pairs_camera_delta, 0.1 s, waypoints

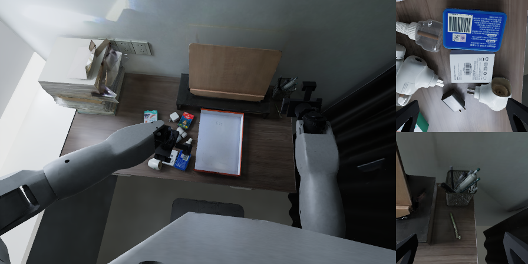R 408 -128 804, 18 -51 84, 98 6 -18, 89. L -126 73 855, 1 34 94, -29 90 -33, 89. Base. Head 5 69. Camera 945, -1 -35 -94

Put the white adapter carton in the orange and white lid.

R: position x=+0 y=+0 z=+0 | L: position x=+2 y=+10 z=+32 rotation rx=-0.4 ry=-0.1 rz=+0.0 grip=-1 | base forward=+0 left=+0 turn_left=+0.0 | head pan=+0.0 tilt=+0.1
